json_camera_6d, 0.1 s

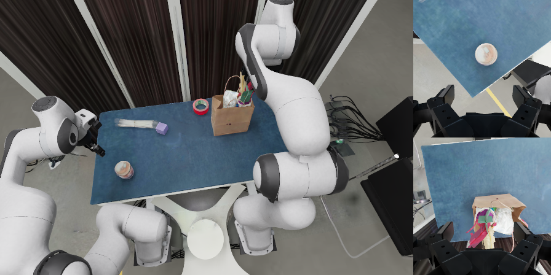R 212 -243 932, -1 47 88, -100 5 -4, 85. L -474 52 946, 1 47 88, 86 45 -25, 82. Camera 1202, -2 -47 -88
{"right": {"position": [0.212, -0.243, 0.932], "rotation": [0.059, 0.881, -0.470, -0.998, 0.047, -0.036], "gripper": 0.085}, "left": {"position": [-0.474, 0.052, 0.946], "rotation": [0.510, -0.762, 0.399, 0.860, 0.446, -0.248], "gripper": 0.082}}

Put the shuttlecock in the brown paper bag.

{"right": {"position": [0.218, -0.242, 0.932], "rotation": [0.052, 0.887, -0.460, -0.999, 0.053, -0.010], "gripper": 0.085}, "left": {"position": [-0.474, 0.053, 0.946], "rotation": [0.510, -0.762, 0.399, 0.860, 0.446, -0.247], "gripper": 0.082}}
